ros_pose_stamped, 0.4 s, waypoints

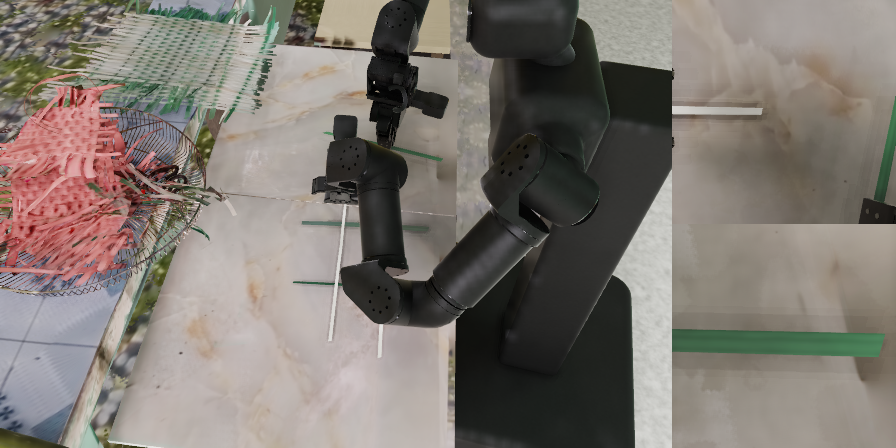R 255 -234 49, 0 0 -100, 21 98 0, 11. L 334 -59 45, 2 -51 -86, -100 -4 0, 32. Camera 225 899 1110, 9 -63 -77, -99 -13 0
right_pose: {position: {x: 0.2553, y: -0.2345, z: 0.0487}, orientation: {x: -0.104, y: -0.995, z: -0.001, w: 0.002}}
right_gripper: {position: 0.0106}
left_pose: {position: {x: 0.3345, y: -0.0593, z: 0.0451}, orientation: {x: 0.697, y: -0.667, z: 0.192, w: 0.183}}
left_gripper: {position: 0.0316}

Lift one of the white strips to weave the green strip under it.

right_pose: {position: {x: 0.3137, y: -0.0937, z: 0.0665}, orientation: {x: -0.044, y: -0.997, z: -0.007, w: -0.060}}
right_gripper: {position: 0.0000}
left_pose: {position: {x: 0.2910, y: 0.0711, z: 0.0632}, orientation: {x: 0.708, y: -0.677, z: 0.145, w: 0.138}}
left_gripper: {position: 0.0318}
